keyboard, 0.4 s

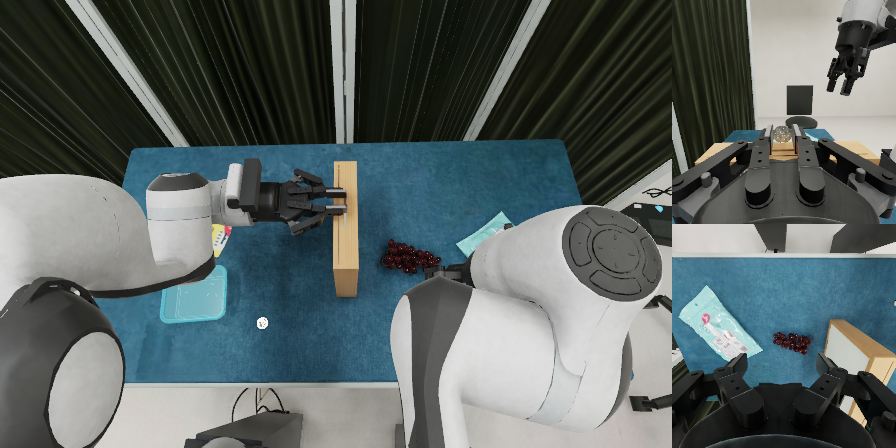R 187 572 152, 0 98 20, -100 0 0, 85. L -19 607 310, 100 0 -1, -1 -1 -100, 23. Camera 867, -3 92 40, 100 3 0

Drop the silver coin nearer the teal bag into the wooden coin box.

R> x1 L> f1 x23
